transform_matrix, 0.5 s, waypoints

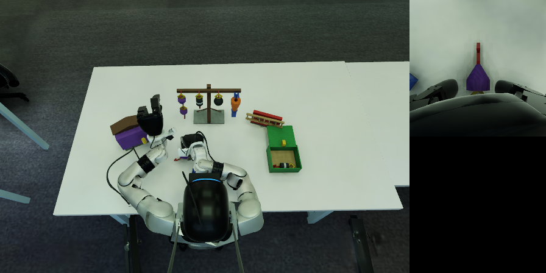R 314 85 34, -21 38 -90, 89 45 -1, 45, tips -31 59 130, -31 112 124, -56 44 53. L 411 170 281, 98 -18 -8, 7 -7 99, 47, tips 27 55 123, 31 114 125, 53 41 49. Camera -126 -10 995, 48 1 -88, 0 -100 -2
right matrix: -0.403 0.892 -0.206 0.314 0.804 0.452 0.385 0.085 0.436 -0.011 -0.900 0.034; gripper: 0.045; thumb: -0.031 0.059 0.130; index: -0.031 0.112 0.124; middle: -0.056 0.044 0.053
left matrix: 0.186 0.073 0.980 0.411 0.981 -0.073 -0.181 0.170 0.059 0.995 -0.085 0.281; gripper: 0.047; thumb: 0.027 0.055 0.123; index: 0.031 0.114 0.125; middle: 0.053 0.041 0.049

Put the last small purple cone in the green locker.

right matrix: -0.396 0.896 -0.201 0.313 0.812 0.444 0.379 0.088 0.429 -0.013 -0.903 0.017; gripper: 0.017; thumb: -0.029 0.068 0.128; index: -0.029 0.105 0.124
left matrix: 0.185 0.073 0.980 0.411 0.981 -0.074 -0.180 0.170 0.059 0.995 -0.085 0.281; gripper: 0.045; thumb: 0.027 0.054 0.123
